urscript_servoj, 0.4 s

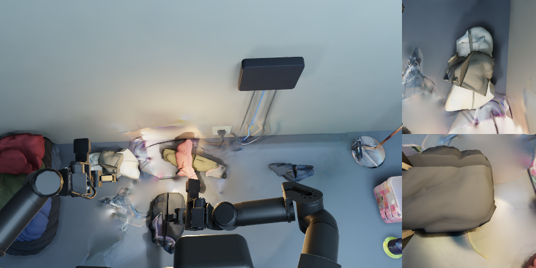R joints -56 -23 102 -109 -136 -7 -53, 257 110 50, 5 43 -90, -2 -90 -43, 65. L joints -66 88 -74 -115 134 49 53, 369 382 200, 26 2 -97, 9 -100 0, 107. Camera 42 19 1328, 41 0 -91, 0 -100 0
servoj([-0.9833, -0.4060, 1.7841, -1.8990, -2.3750, -0.1226, -0.9231]) # right
rq_move(100) # right
servoj([-1.1433, 1.5320, -1.2837, -2.0001, 2.3434, 0.8502, 0.9239]) # left
rq_move(0) # left

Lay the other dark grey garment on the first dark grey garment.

servoj([-1.0201, -0.4354, 1.6858, -2.0514, -2.4181, -0.1484, -1.0649]) # right
rq_move(195) # right
